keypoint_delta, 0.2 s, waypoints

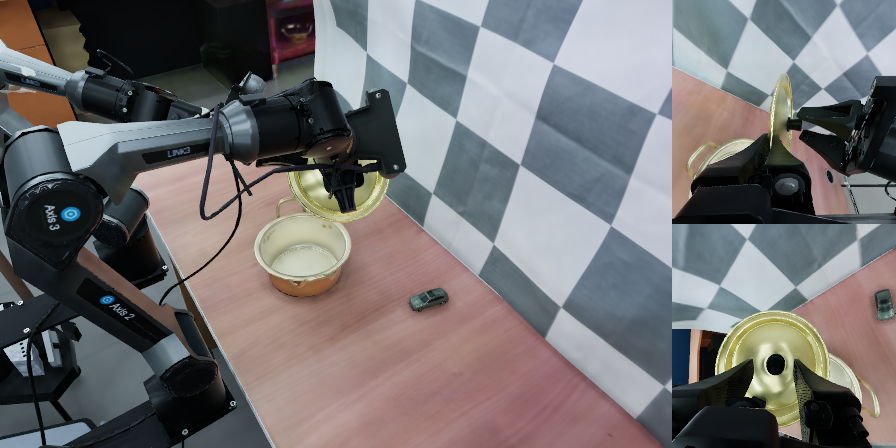R 14 415 594, 15 72 68, 20 65 -73, 50. L -58 424 621, 88 46 15, 44 -64 -63, 7. Camera 645, 0 67 74, 100 0 0

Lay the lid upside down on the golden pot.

R501501499499498502500503495 L501500498498500502505491492
